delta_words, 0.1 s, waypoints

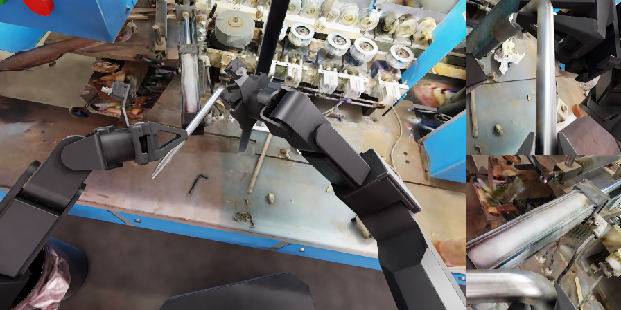R 25 423 358, -64 46 61, 56 -26 78, 15. L -62 417 245, 87 27 41, 46 -76 -47, 14. Camera 766, 8 89 44, 100 -9 0

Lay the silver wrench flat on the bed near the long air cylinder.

R down 1 tipleft 1 close 15 L tipaway 0 close 14
